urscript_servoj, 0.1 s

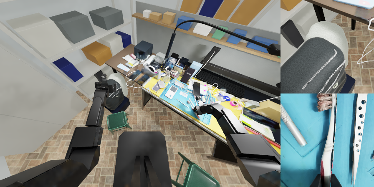R joints 2 34 -2 -66 -26 29 53, 428 -442 23, 23 8 -97, 24 -97 -2, 10. L joints 5 -9 0 87 -1 1 -34, 602 283 162, 84 12 -52, 3 -98 -17, 99. Torso joints 0. Base. Camera 220 27 675, 50 -1 -87, 0 -100 0
servoj([0.0287, 0.5875, -0.0429, -1.1502, -0.4520, 0.4975, 0.9311]) # right
rq_move(230) # right
servoj([0.0808, -0.1616, 0.0044, 1.5103, -0.0146, 0.0105, -0.5861]) # left
rq_move(2) # left
set_torso([0.000])
set_base([0.000, 0.000, 0.0000])

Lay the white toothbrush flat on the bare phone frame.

servoj([0.0312, 0.5799, -0.0745, -1.2410, -0.4745, 0.4009, 1.0606]) # right
rq_move(246) # right
